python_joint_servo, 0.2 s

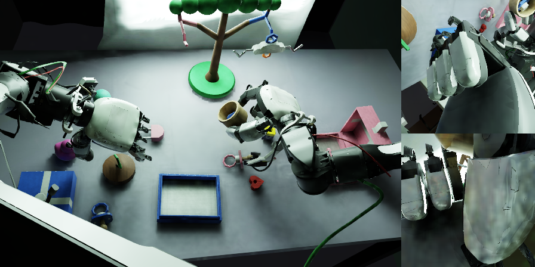R joints -35 -87 52 72 80 -95, 443 18 86, 35 66 -66, -92 37 -12, 54, tips 13 111 79, 13 31 85, 21 74 13, 40 72 5, 56 71 -7. L joints 56 -58 97 80 -85 30, 369 286 61, -26 2 -97, -9 -100 0, 86, tips 20 -125 81, 23 -14 84, 20 -73 15, 36 -72 4, 53 -71 -8. Camera -5 209 702, 54 -14 -83, -9 -99 11
right.servo_j([-0.605, -1.514, 0.902, 1.248, 1.398, -1.657])
right.gripper.move(0.054)
right.move_thumb(0.013, 0.111, 0.079)
right.move_index(0.013, 0.031, 0.085)
right.move_middle(0.021, 0.074, 0.013)
right.move_ring(0.040, 0.072, 0.005)
right.move_little(0.056, 0.071, -0.007)
left.servo_j([0.972, -1.006, 1.688, 1.391, -1.483, 0.525])
left.gripper.move(0.086)
left.move_thumb(0.020, -0.125, 0.081)
left.move_index(0.023, -0.014, 0.084)
left.move_middle(0.020, -0.073, 0.015)
left.move_ring(0.036, -0.072, 0.004)
left.move_little(0.053, -0.071, -0.008)

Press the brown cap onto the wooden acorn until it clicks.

right.gripper.move(0.007)
left.servo_j([1.062, -1.070, 1.728, 1.321, -1.465, 0.603])
left.gripper.move(0.092)
left.move_index(0.023, -0.015, 0.084)
